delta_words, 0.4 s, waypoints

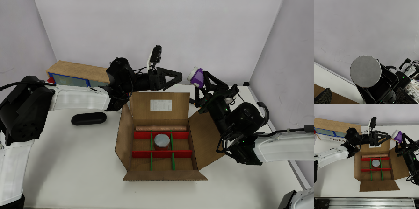R 150 353 505, -34 -32 88, 27 -93 -24, 56. L 76 352 523, 98 -20 -2, -14 -63 -77, 85. Camera 678, 1 67 74, 100 -2 0

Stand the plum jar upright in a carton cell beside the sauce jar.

R left 1 down 4 away 1 tipnear 1 tipright 1 close 41 L right 45 up 9 near 1 ccw 1 tipleft 1 open 1
